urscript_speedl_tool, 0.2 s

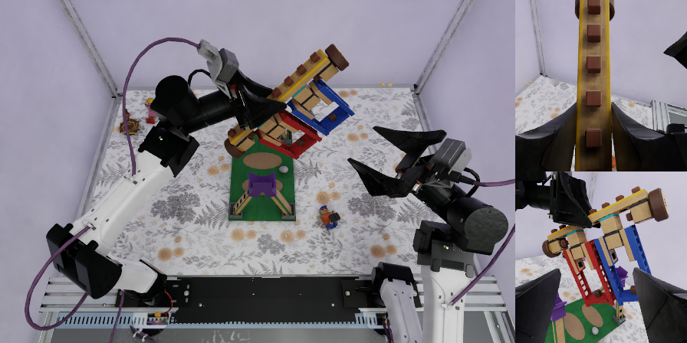R 192 487 339, -76 -35 54, 63 -24 74, 74. L 34 494 460, 94 -19 29, 27 -12 -96, 31. Camera 944, -1 86 51, 100 1 0

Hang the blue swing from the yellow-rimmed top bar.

speedl(in_tool([0.000, 0.000, 0.000, 0.00, 0.00, 0.00]), a=5) # right
rq_move(43) # right
speedl(in_tool([0.006, -0.035, 0.017, 0.57, 0.04, -0.11]), a=5) # left
rq_move(255) # left
